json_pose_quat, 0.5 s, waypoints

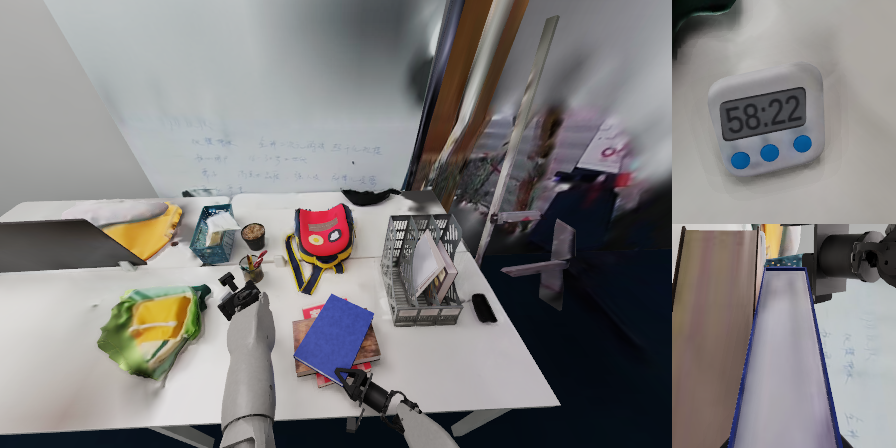R 412 53 88, 51 86 -1, 0 1 100, 28. L 657 426 93, 49 56 -66, 76 -65 1, 88. Base. Camera 159 59 913, 74 0 -67, 0 -100 0
{"right": {"position": [0.412, 0.053, 0.088], "rotation": [0.184, 0.186, 0.685, 0.680], "gripper": 0.028}, "left": {"position": [0.657, 0.426, 0.093], "rotation": [0.167, -0.828, -0.384, -0.374], "gripper": 0.088}, "base": [0.000, 0.000, 0.000]}

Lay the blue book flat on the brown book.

{"right": {"position": [0.412, 0.051, 0.084], "rotation": [0.187, 0.189, 0.685, 0.678], "gripper": 0.052}, "left": {"position": [0.658, 0.426, 0.093], "rotation": [0.165, -0.826, -0.386, -0.376], "gripper": 0.090}}
